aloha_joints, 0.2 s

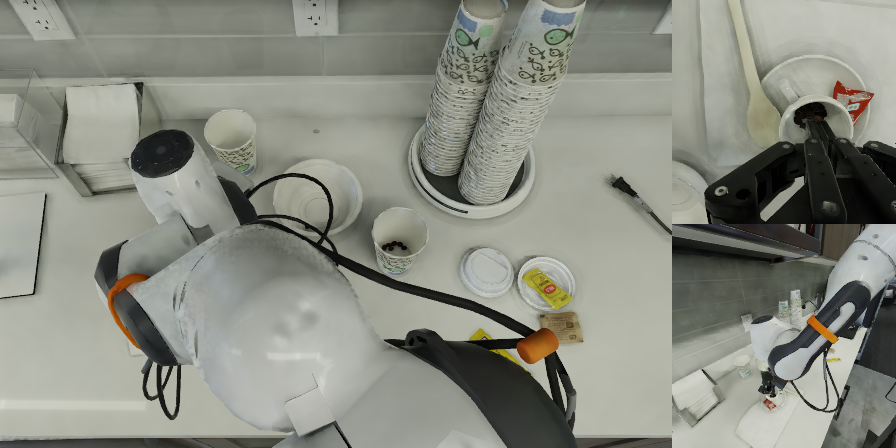R joints 34 34 4 -107 -5 141 22, 509 394 60, 0 0 -100, -33 94 0, 7. Camera 204 157 893, 44 7 -89, 14 -99 -1
[0.592, 0.585, 0.069, -1.862, -0.081, 2.464, 0.391, 0.08]

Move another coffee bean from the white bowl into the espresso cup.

[0.593, 0.581, 0.068, -1.864, -0.080, 2.458, 0.393, 0.00]
